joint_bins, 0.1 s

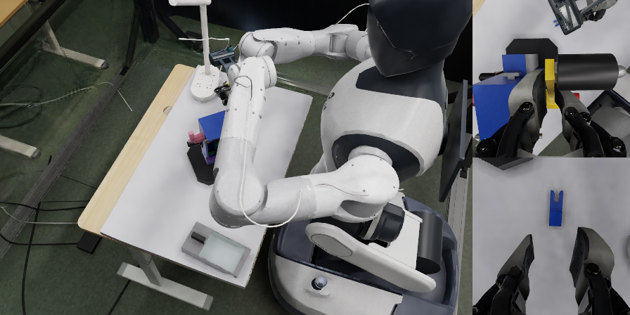R joints -46 -44 40 -96 -30 -32 74, 464 -157 76, 21 39 -90, 94 -34 7, 39. L joints -6 -57 -8 -112 -6 31 -66, 409 -11 316, 37 -38 -85, -72 -69 -1, 7. Camera 110 743 1244, 19 -51 -84, -94 -35 0

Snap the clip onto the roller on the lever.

130 126 127 131 129 130 131 81 128 128 128 128 128 128 128 0
